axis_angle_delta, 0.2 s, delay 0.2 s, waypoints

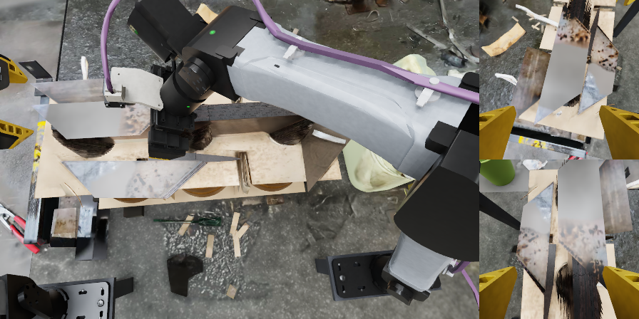R 291 97 132, 1 57 -82, 100 -1 1, 93. L 325 309 156, 17 -62 -77, -98 -20 -6, 92. Camera 64 -12 575, 31 -6 -95, -9 -100 4

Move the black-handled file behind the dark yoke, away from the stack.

right position: -3.4 -4.7 2.0; rotation: -0.16 -0.77 -0.62 3.8; gripper: 9.3
left position: -0.6 0.4 2.2; rotation: -0.02 -0.31 0.95 2.4; gripper: 9.3
